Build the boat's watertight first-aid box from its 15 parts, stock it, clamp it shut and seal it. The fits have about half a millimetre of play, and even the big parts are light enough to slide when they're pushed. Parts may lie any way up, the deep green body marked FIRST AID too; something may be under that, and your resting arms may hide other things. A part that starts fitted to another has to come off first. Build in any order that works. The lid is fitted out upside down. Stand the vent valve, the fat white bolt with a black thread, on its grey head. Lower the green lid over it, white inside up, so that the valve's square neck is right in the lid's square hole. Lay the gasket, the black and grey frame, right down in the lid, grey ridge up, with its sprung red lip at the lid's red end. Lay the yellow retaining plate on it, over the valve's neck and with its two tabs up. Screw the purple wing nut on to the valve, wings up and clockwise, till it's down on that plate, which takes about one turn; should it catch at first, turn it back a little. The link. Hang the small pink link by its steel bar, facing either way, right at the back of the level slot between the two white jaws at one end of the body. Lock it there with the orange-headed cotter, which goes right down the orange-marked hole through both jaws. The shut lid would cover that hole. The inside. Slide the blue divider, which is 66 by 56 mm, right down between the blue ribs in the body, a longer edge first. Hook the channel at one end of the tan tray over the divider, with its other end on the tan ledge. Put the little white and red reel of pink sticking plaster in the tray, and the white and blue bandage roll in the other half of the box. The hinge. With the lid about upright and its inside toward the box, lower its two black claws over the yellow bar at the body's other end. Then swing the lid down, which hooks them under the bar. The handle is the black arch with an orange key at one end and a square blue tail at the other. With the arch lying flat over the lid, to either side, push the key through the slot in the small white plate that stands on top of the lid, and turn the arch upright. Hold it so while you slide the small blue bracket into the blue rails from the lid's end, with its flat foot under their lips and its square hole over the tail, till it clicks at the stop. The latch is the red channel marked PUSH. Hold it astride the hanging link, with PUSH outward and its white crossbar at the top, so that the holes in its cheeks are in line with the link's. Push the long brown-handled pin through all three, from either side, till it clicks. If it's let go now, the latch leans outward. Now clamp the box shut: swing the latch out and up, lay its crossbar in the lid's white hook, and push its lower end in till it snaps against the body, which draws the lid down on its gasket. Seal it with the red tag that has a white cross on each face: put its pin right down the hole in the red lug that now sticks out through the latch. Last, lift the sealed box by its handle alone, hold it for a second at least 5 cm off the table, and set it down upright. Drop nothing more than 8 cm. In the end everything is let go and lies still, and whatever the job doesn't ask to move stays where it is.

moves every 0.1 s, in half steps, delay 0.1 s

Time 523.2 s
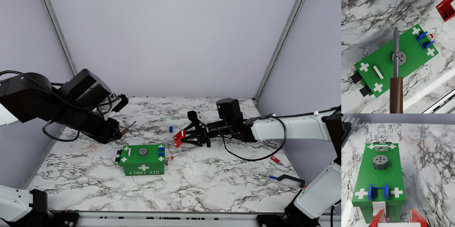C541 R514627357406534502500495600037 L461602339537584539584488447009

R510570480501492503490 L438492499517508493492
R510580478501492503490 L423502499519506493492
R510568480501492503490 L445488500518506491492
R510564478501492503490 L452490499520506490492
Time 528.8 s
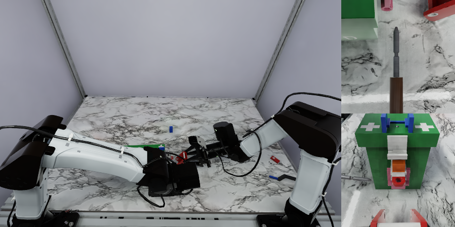C541 R517652351406535495494498600037 L501652322511591540599488499009

L500506500515492501492
L498510499514492502492
L496510498514494502492
L496508498514494502492
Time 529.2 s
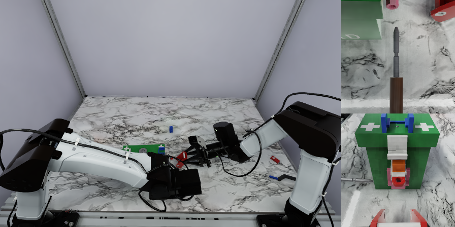C541 R517652351406535495494498600037 L500654322508590544600490501009

L496506498514494502492
L498502499513494502492
L500496500509496500492
L499492502509498500492
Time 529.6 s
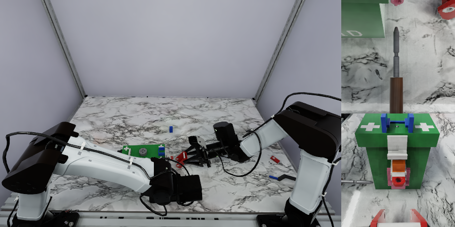C541 R517652351406535495494498600037 L500657322506588546600492503009

L500488500507498499492
L500488500507498499492
L500490500507498499492
L503490499
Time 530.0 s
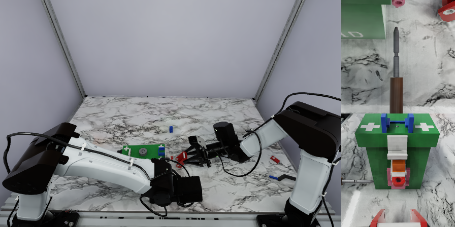C541 R517652351406535495494498600037 L500656322506587549600492503009

L502492501
L502494501
L502496501
L502496501
